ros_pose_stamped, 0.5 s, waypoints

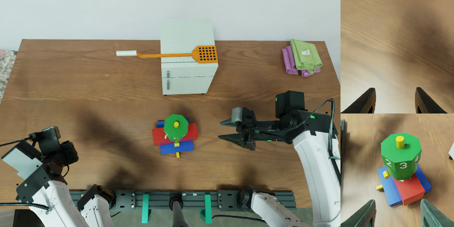R 217 -140 235, 16 83 -53, 97 -23 -8, 41. L 177 390 137, 53 23 -82, 39 -92 0, 38. Camera 67 33 794, 34 -1 -94, 0 -100 1
right_pose: {position: {x: 0.2168, y: -0.1396, z: 0.2348}, orientation: {x: -0.698, y: -0.527, z: -0.359, w: 0.327}}
right_gripper: {position: 0.0408}
left_pose: {position: {x: 0.1771, y: 0.3897, z: 0.1368}, orientation: {x: -0.935, y: -0.190, z: -0.295, w: 0.061}}
left_gripper: {position: 0.0377}

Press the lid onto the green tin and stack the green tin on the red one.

right_pose: {position: {x: 0.2176, y: -0.1422, z: 0.2434}, orientation: {x: -0.665, y: -0.525, z: -0.411, w: 0.337}}
right_gripper: {position: 0.0417}
left_pose: {position: {x: 0.1780, y: 0.3889, z: 0.1362}, orientation: {x: -0.934, y: -0.190, z: -0.295, w: 0.061}}
left_gripper: {position: 0.0381}
